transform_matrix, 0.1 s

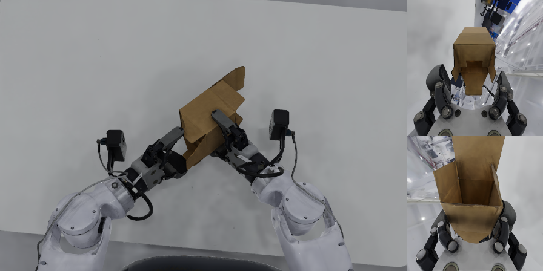R 413 -3 148, 66 71 -24, -34 0 -94, 92. L 366 54 161, 68 -69 -25, 39 5 92, 102. Camera 214 1 1211, 16 1 -99, 7 -100 0
right matrix: 0.667 -0.344 0.661 0.413 -0.704 -0.002 0.710 -0.003 -0.243 -0.939 -0.244 0.148; gripper: 0.092
left matrix: 0.618 0.393 0.681 0.366 0.724 0.054 -0.688 0.054 -0.307 0.918 -0.251 0.161; gripper: 0.102

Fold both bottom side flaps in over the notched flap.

right matrix: 0.668 -0.344 0.660 0.413 -0.703 -0.001 0.711 -0.003 -0.244 -0.939 -0.242 0.148; gripper: 0.053
left matrix: 0.621 0.401 0.673 0.370 0.719 0.050 -0.693 0.049 -0.312 0.915 -0.257 0.158; gripper: 0.078
